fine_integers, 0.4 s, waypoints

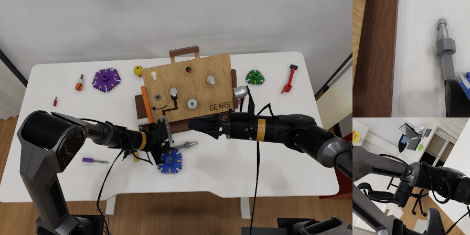R 238 -21 348, 15 98 -15, 47 -20 -86, 39. L 275 63 61, 15 -62 -77, -97 -24 0, 21. Camera 14 -10 873, 41 6 -91, 2 -100 -6
23815,-2138,34831,-17162,-3152,-4941,3922,27536,6293,6061,20555,-16125,7410,2050

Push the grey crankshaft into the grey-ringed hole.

23433,-2378,31998,-17638,-2659,-4151,4032,27537,6293,6061,20552,-16132,7413,1976
